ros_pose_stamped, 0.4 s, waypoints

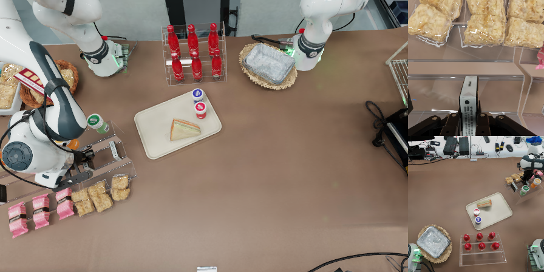R 562 42 131, -24 -10 -97, 39 -92 0, 18. Camera 818 540 949, -38 -3 -92, 4 100 -4
pose: {position: {x: 0.5623, y: 0.0425, z: 0.1313}, orientation: {x: 0.971, y: 0.199, z: -0.128, w: 0.025}}
gripper: {position: 0.0180}

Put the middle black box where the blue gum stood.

pose: {position: {x: 0.5623, y: 0.0419, z: 0.1272}, orientation: {x: 0.971, y: 0.200, z: -0.128, w: 0.025}}
gripper: {position: 0.0424}
